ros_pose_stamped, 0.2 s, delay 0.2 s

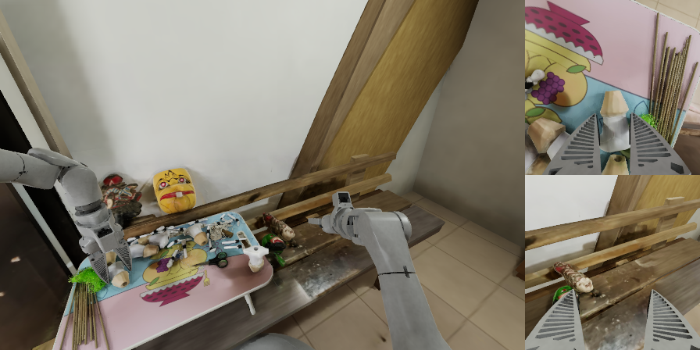R 508 -227 64, 76 0 -65, -1 -100 -1, 119. L 309 485 31, -11 -4 -99, -76 65 6, 53. Base. Camera -119 23 639, 86 0 -50, 0 -100 0
right_pose: {position: {x: 0.5081, y: -0.2267, z: 0.0644}, orientation: {x: -0.909, y: 0.007, z: -0.416, w: 0.001}}
right_gripper: {position: 0.1187}
left_pose: {position: {x: 0.3095, y: 0.4850, z: 0.0310}, orientation: {x: 0.417, y: -0.907, z: -0.007, w: 0.059}}
left_gripper: {position: 0.0533}
base: {forward: 0.0000, left: 0.0000, turn_left: 0.000}

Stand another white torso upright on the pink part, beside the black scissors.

right_pose: {position: {x: 0.5081, y: -0.2268, z: 0.0642}, orientation: {x: -0.909, y: 0.007, z: -0.416, w: 0.001}}
left_pose: {position: {x: 0.3094, y: 0.4871, z: 0.0258}, orientation: {x: 0.417, y: -0.907, z: -0.008, w: 0.059}}
left_gripper: {position: 0.0476}
